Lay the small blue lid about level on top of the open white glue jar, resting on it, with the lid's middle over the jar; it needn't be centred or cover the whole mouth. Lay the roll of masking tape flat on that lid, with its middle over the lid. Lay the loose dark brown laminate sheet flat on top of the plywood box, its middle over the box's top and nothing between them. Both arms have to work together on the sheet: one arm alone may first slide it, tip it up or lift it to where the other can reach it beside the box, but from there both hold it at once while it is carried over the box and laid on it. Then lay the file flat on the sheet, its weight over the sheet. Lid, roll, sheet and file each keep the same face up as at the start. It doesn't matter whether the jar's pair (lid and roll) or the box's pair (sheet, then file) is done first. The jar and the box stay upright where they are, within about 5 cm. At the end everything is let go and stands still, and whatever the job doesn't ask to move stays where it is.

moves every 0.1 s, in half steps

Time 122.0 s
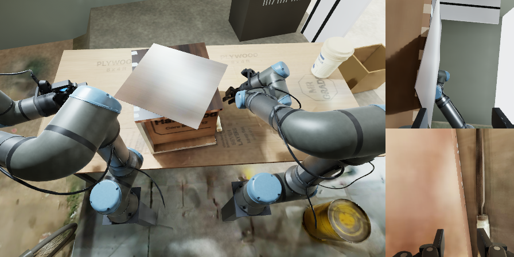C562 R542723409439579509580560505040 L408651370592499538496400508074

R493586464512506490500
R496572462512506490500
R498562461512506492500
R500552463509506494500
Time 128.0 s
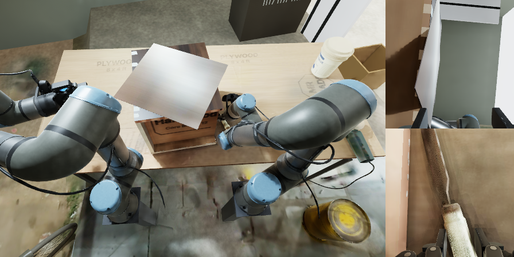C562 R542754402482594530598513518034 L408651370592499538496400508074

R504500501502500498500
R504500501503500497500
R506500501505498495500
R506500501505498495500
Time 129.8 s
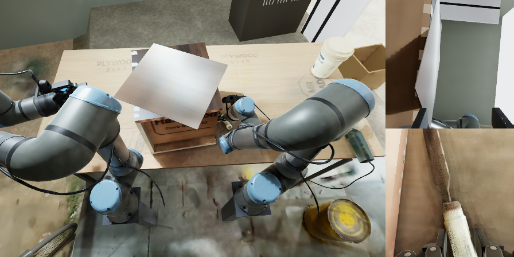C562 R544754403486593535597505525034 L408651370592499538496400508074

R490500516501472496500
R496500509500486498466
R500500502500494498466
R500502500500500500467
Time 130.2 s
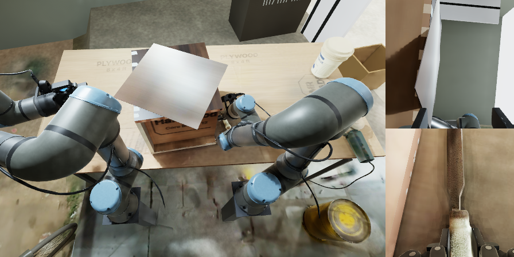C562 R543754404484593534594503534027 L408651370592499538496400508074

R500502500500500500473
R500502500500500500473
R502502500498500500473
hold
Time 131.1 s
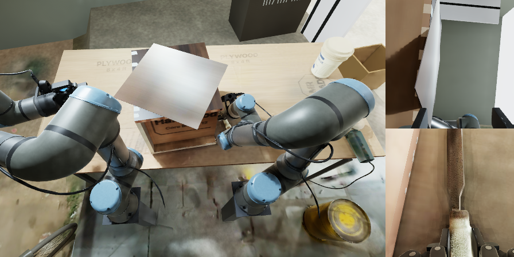C562 R544752404485593534595503532027 L408651370592499538496400508074

R510444502502514500490
R503472503502506500490
hold
hold
R515452499
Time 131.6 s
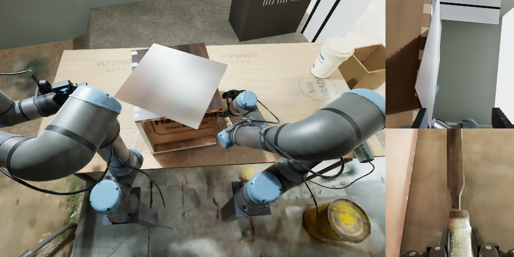C562 R546746404487593535596503528027 L408651370592499538496400508074

R531404496
R546366496
R546368496
R546370496
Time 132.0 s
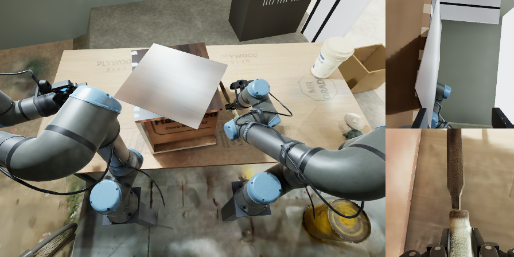C562 R553725403487593535596503528027 L408651370592499538496400508074

R546368496
R528368494
R511366494
R499366494
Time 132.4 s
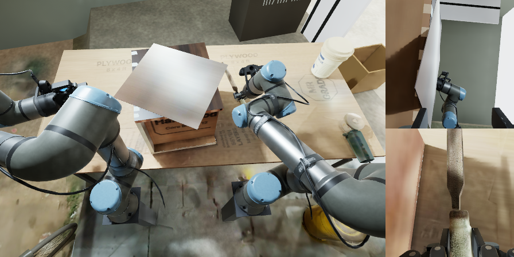C562 R558705402487593535596503528027 L408651370592499538496400508074

R499366494
R499364494
R499366494
R499366494
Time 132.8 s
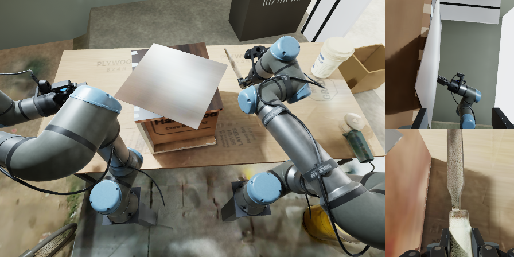C562 R558678401487593535596503528027 L408651370592499538496400508074

R499366494
R482382490500498500490
R465402484500496500490
R449418481500494500490
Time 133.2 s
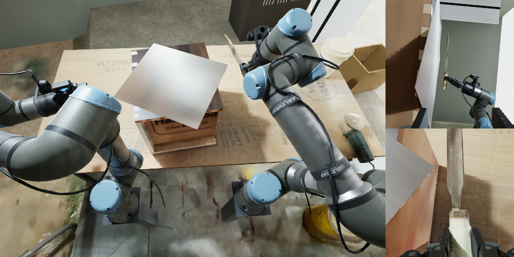C562 R554658399486593535596503529027 L408651370592499538496400508074

R451416479500494500490
R468444487
R487476495
hold
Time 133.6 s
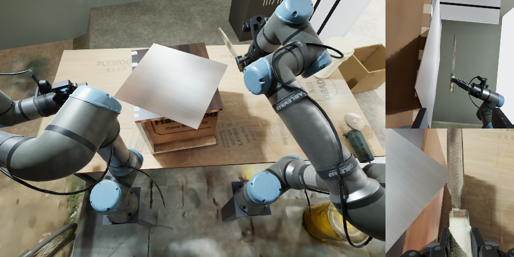C562 R549649396486593534595503531027 L408651370592499538496400508074

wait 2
R485502501
R444506502500496500490
R386512498500490500490
R335518489500486500490
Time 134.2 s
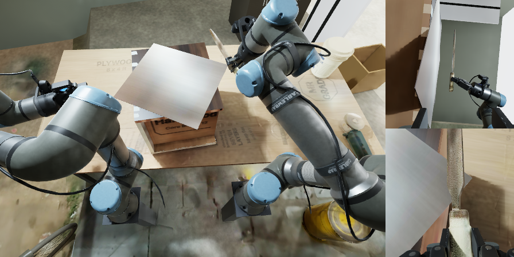C562 R536650396484593534594503535027 L408651370592499538496400508074

R304520470500484500490
R295522452500484500490
R307520438500484502490
R344516438502488502490
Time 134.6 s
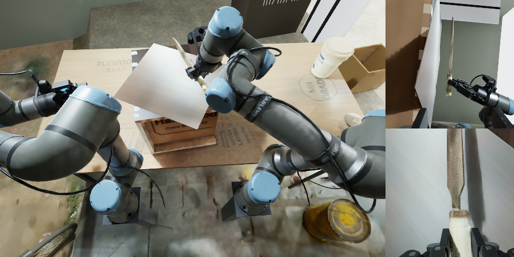C562 R501654388481593532590503544027 L408651370592499538496400508074

R397510454502492502490
R454504476
R489502494
hold
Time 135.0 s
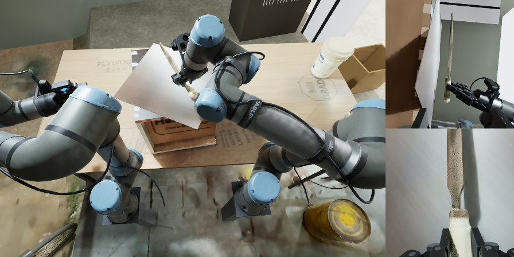C562 R492656383480593532589504546027 L408651370592499538496400508074

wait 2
R500506500
R500514500
R500520500
R500518500
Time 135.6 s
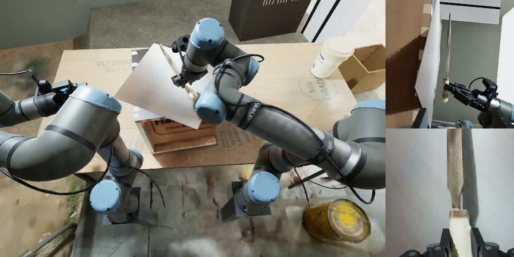C562 R492658383479593532589504546027 L408651370592499538496400508074

R500516500
R500514500
R500512500
R500512500
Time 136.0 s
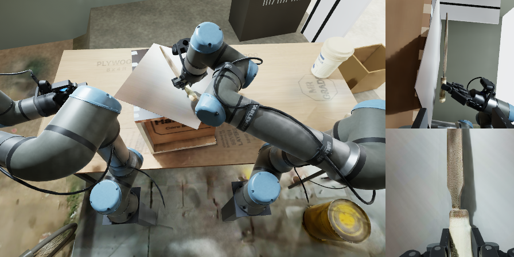C562 R492660384479593532589504546027 L408651370592499538496400508074

R500510500
R500510500
R500508500
R500508498
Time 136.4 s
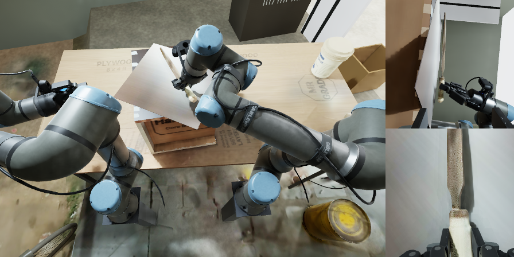C562 R492662384479593532589504546027 L408651370592499538496400508074

R500508498
R500504500
R500504500
R500504500
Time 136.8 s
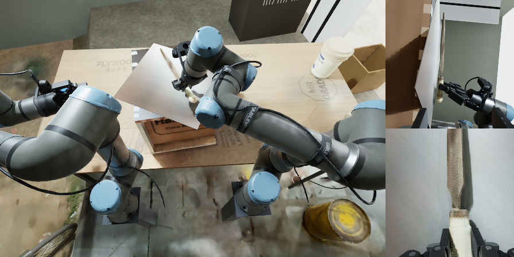C562 R492663383479593532589504546027 L408651370592499538496400508074

R500506500
R500506500
R500506500
R500506500
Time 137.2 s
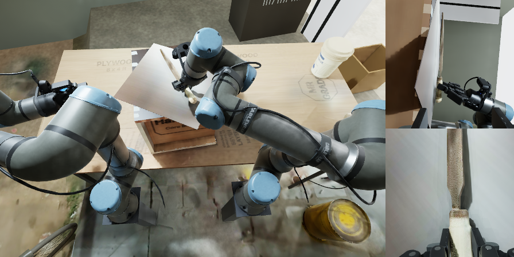C562 R492664383479593532589504546027 L408651370592499538496400508074

R500506500
R502506500
R502506500
R502506500
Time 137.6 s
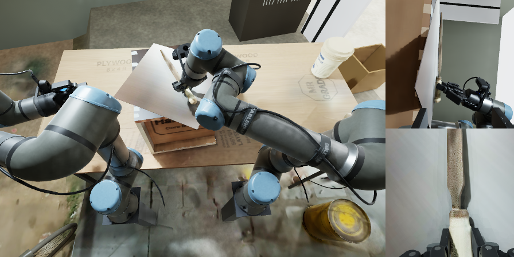C562 R492665383479593532589504546027 L408651370592499538496400508074

hold
hold
hold
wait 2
R500500500500500500514
